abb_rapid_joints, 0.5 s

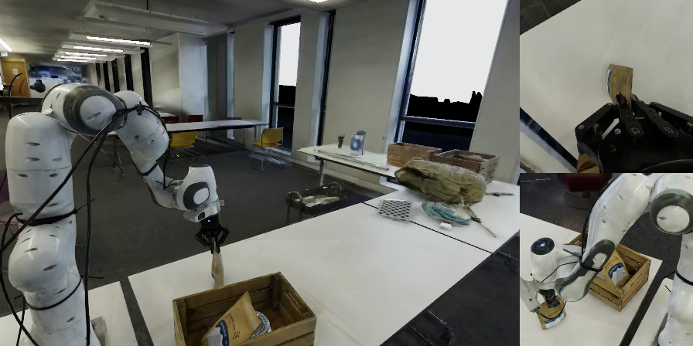R joints -5 5 20 -144 -15 154 144, 480 123 133, 13 -6 -99, 89 -43 14, 11. Camera 72 -742 724, 55 79 -28, 83 -56 3
MoveAbsJ [-5.0,5.1,19.8,-143.6,-15.4,153.6,143.8], vmax, fine, tool0;
g_MoveTo 11.1;

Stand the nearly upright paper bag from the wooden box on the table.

MoveAbsJ [-5.3,5.4,20.2,-143.4,-15.5,153.6,143.8], vmax, fine, tool0;
g_MoveTo 0.0;
